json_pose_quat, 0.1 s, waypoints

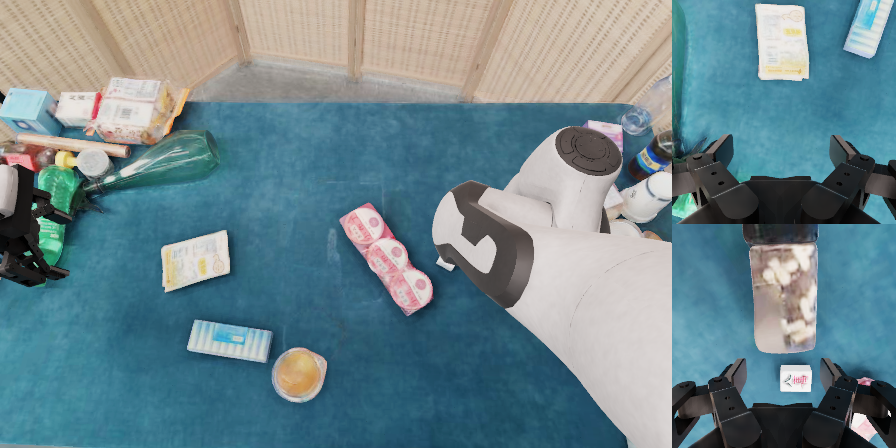R 524 -247 100, 3 1 -100, -91 41 -2, 66. L 427 448 174, 7 -24 -97, -96 -29 0, 85. Camera 229 -21 845, 39 6 -92, 11 -99 -2
{"right": {"position": [0.524, -0.247, 0.100], "rotation": [0.013, -0.541, 0.841, -0.003], "gripper": 0.066}, "left": {"position": [0.427, 0.448, 0.174], "rotation": [0.076, 0.797, -0.590, 0.101], "gripper": 0.085}}

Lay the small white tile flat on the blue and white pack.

{"right": {"position": [0.530, -0.203, 0.089], "rotation": [-0.002, -0.537, 0.844, -0.001]}, "left": {"rotation": [0.077, 0.797, -0.591, 0.101]}}
